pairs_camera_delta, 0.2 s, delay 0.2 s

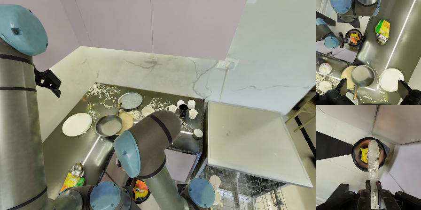R -169 448 988, 2 68 73, -15 -72 68, 11. L -401 -34 498, -2 58 81, -99 7 -8, 88. Camera 935, -2 -68 -74

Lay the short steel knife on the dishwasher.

R: position x=-1 y=-93 z=-98 rotation rx=+0.3 ry=-5.7 rz=-5.6 grip=-11 | L: position x=+0 y=+0 z=+0
